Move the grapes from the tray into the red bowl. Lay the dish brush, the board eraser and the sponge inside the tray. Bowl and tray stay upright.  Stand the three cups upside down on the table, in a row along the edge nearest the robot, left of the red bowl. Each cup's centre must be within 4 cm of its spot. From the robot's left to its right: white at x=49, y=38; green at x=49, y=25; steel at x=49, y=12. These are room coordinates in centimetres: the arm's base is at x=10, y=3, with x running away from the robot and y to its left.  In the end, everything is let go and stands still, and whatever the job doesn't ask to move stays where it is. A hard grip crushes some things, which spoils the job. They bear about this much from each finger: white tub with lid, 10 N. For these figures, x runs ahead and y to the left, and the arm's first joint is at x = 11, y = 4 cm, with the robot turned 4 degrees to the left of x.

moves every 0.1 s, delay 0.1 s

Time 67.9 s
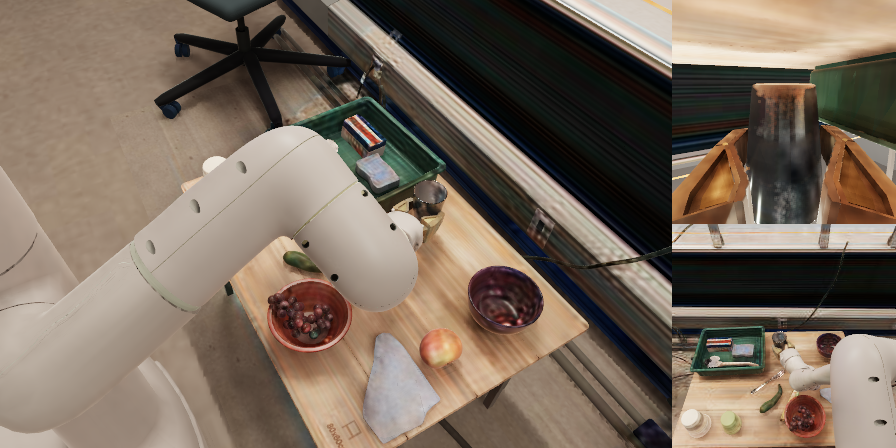C550 R551711442554523581583503444075e498610345

R463468471514499510490
R464466471514500509490
R464466472515500509490
R463466473515500509490
R464467472514500509490
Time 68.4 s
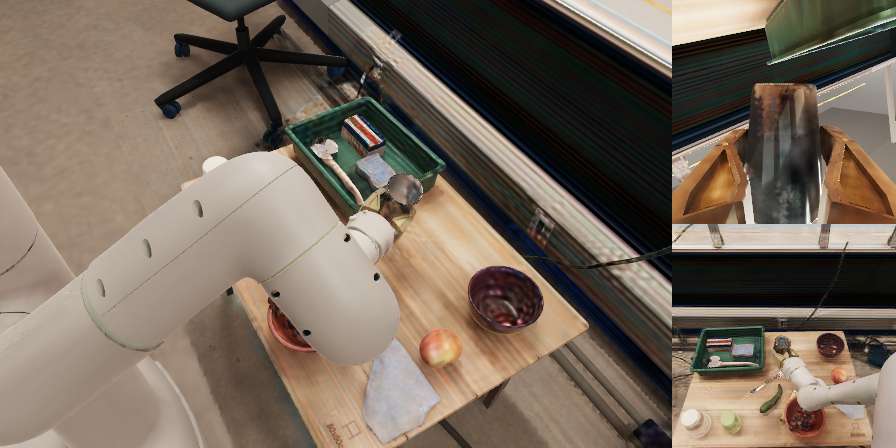C550 R532694430550510586581532450075e492603324

R463466472515500509490
R463466472515500509490
R463468472514500509490
R463467472514500509490
R462467473515500509490
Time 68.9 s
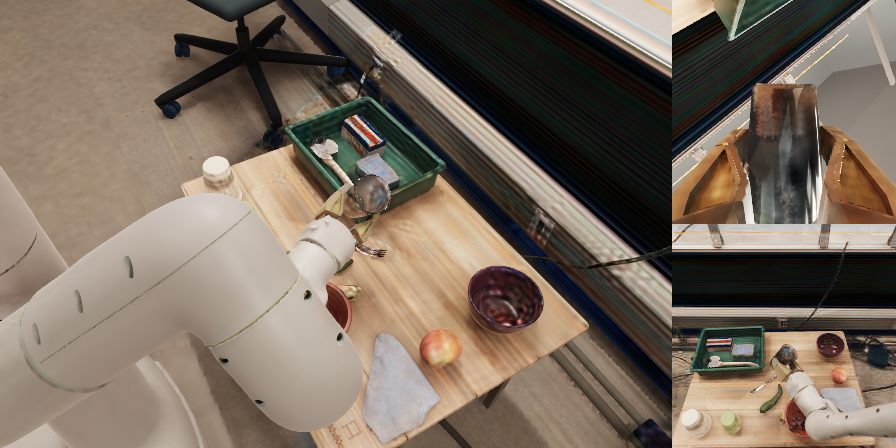C550 R512677416549496587573558462075e483599306

R478480484520499525490
R494494494524496540490
R501498498525496543490
R502499498525497543490
R501499499525497543490
